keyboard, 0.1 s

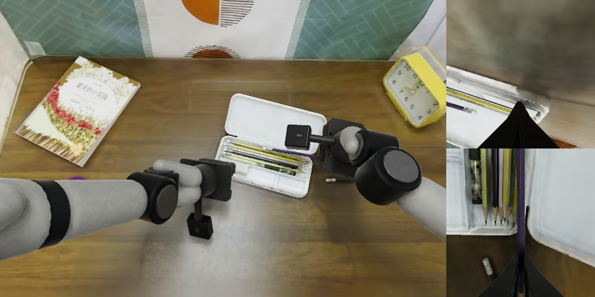R 227 622 257, -7 98 19, 18 -17 97, 5. L 16 637 226, 40 80 44, -91 32 26, 0. Camera 664, 2 92 40, 100 -3 0

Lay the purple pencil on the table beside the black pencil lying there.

R> r5 x5
